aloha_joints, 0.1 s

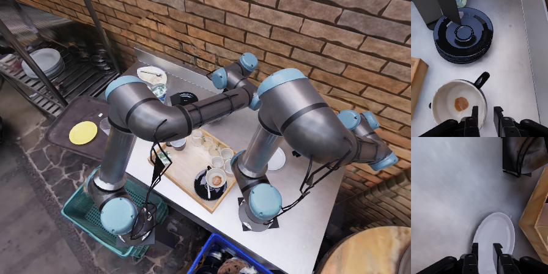R joints 13 -84 121 -88 -81 -79, 229 -486 84, 1 64 -77, 1 77 64, 23. L joints 34 -55 75 -100 -71 68, 556 -174 120, 19 31 -93, 81 -58 -3, 25. Camera -188 -47 1000, 51 -3 -86, -9 -100 -2
[0.590, -0.965, 1.301, -1.746, -1.244, 1.192, 0.28, 0.226, -1.464, 2.104, -1.530, -1.421, -1.382, 0.26]

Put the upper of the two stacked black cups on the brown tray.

[0.600, -0.953, 1.342, -1.801, -1.241, 1.203, 0.27, 0.226, -1.464, 2.104, -1.530, -1.421, -1.382, 0.25]
